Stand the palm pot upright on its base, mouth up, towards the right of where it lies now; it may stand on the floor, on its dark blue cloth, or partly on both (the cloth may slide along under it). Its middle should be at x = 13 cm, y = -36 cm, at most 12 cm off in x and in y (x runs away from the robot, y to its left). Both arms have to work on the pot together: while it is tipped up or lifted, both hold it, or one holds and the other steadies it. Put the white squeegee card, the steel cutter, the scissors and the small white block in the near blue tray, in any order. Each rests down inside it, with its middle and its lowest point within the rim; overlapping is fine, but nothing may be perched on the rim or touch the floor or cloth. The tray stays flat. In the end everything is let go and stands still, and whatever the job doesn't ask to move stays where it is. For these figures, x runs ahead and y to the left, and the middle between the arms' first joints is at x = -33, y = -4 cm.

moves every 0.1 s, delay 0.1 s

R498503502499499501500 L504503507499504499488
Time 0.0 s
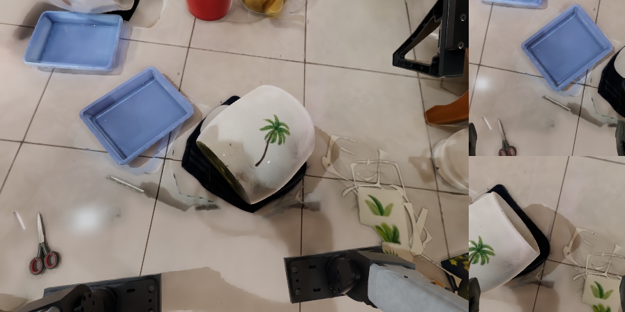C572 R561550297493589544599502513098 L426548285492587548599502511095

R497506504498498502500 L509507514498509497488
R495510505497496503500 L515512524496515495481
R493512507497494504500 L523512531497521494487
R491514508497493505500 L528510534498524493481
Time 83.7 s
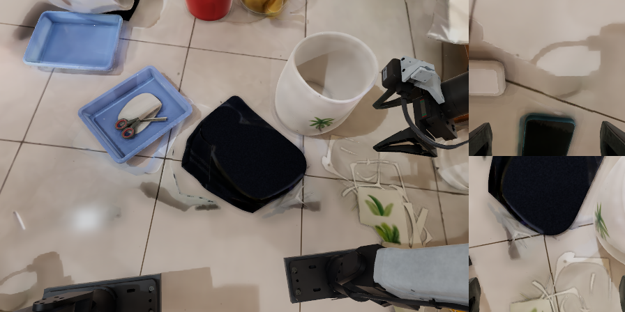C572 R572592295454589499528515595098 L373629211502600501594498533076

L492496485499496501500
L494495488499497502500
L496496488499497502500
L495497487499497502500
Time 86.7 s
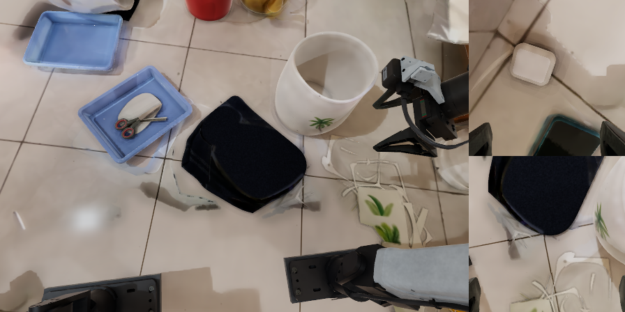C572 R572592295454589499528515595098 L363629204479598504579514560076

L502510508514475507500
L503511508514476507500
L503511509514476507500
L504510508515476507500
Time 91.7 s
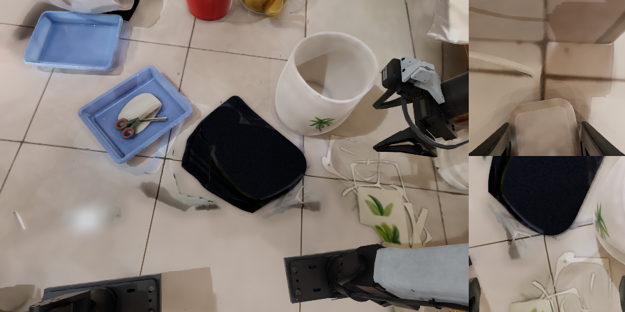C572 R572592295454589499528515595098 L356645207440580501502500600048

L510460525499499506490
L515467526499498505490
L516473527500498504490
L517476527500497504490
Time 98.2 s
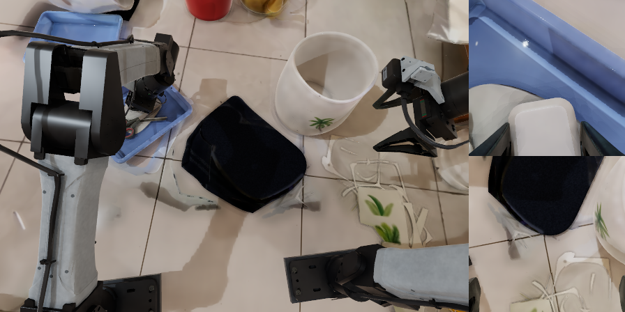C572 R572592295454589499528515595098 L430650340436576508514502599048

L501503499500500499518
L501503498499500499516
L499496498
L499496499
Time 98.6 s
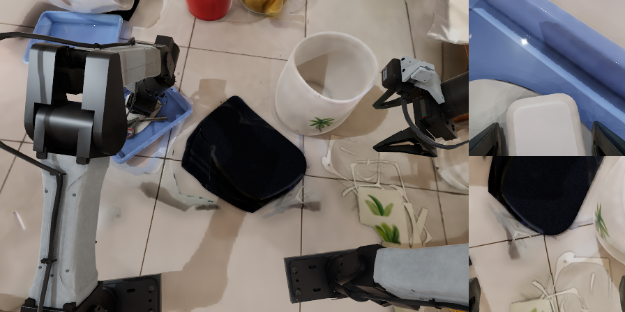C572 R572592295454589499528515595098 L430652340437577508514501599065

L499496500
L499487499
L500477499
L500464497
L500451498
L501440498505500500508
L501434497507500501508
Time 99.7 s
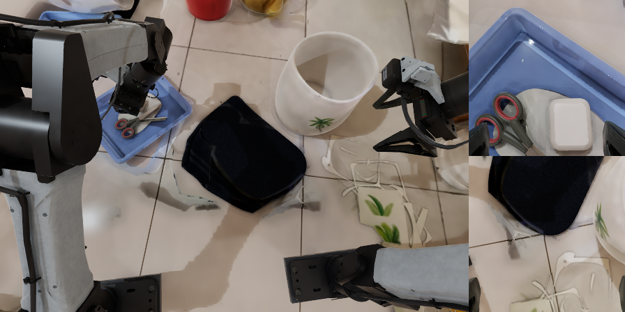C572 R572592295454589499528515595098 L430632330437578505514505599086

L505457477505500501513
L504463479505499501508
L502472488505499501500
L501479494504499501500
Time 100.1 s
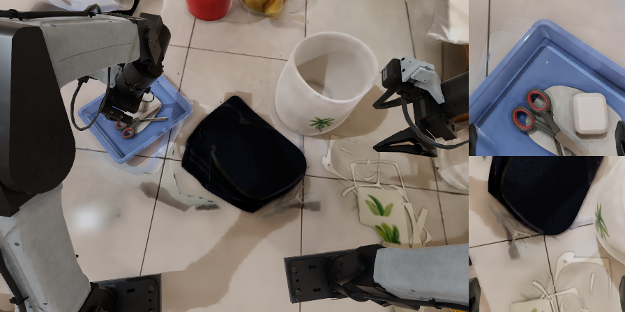C572 R572592295454589499528515595098 L431624323437578505514505599098

L500483499504500501500
L500484500504500501500
L500483500504500501500
L501483501504500501500
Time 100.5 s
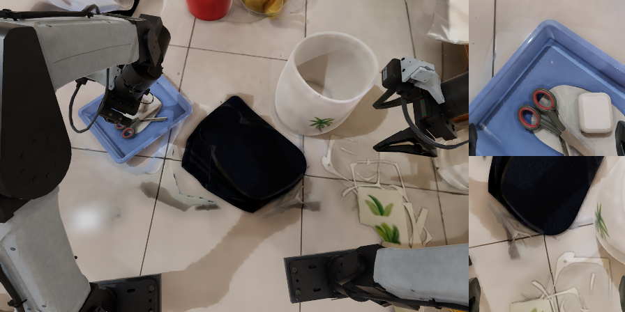C572 R572592295454589499528515595098 L431624322437578505514505599098

L501485502504500501500
L500490501503500501500
L499496499
L498499499
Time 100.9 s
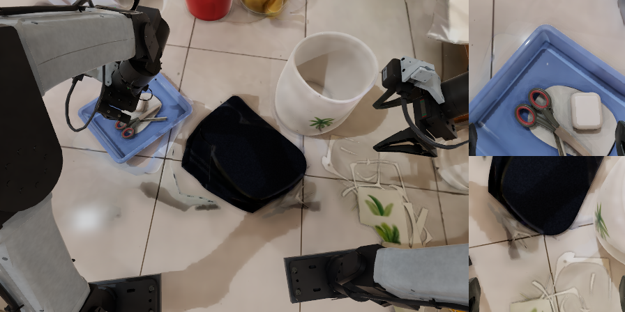C572 R572592295454589499528515595098 L432620323437578508514501599098

hold
hold
hold
hold
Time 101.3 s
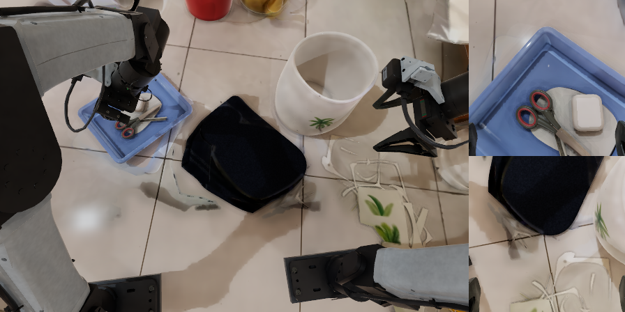C572 R572592295454589499528515595098 L431620322437577508514501599098

hold
hold
hold
hold
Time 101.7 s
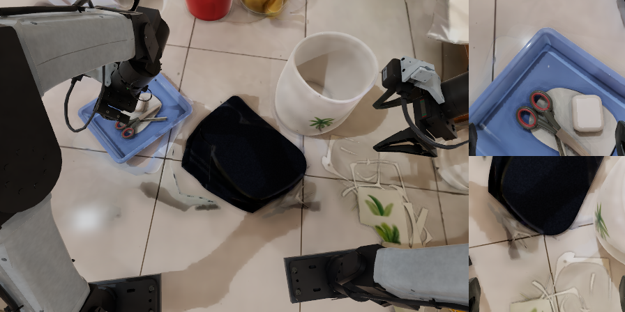C572 R572592295454589499528515595098 L431620322437577508514501599098

hold
hold
hold
hold
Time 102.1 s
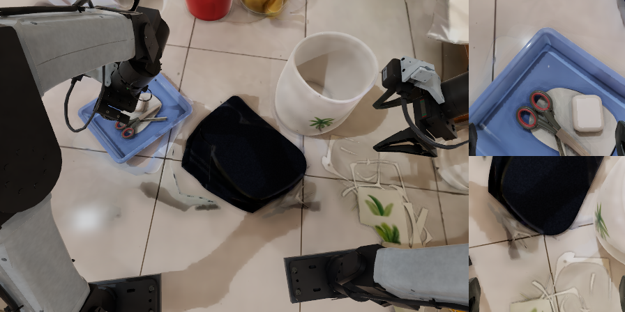C572 R572592295454589499528515595098 L431620322437577508514501599098

hold
hold
hold
hold
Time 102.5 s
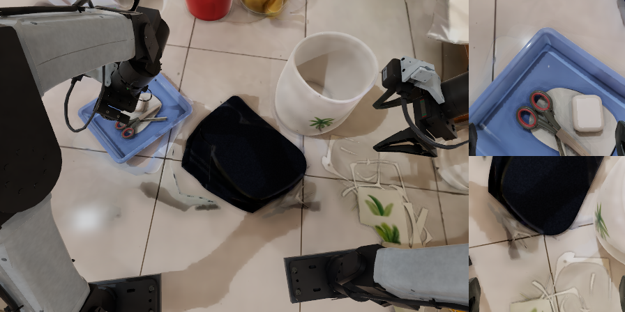C572 R572592295454589499528515595098 L431620322437577508514501599098

done
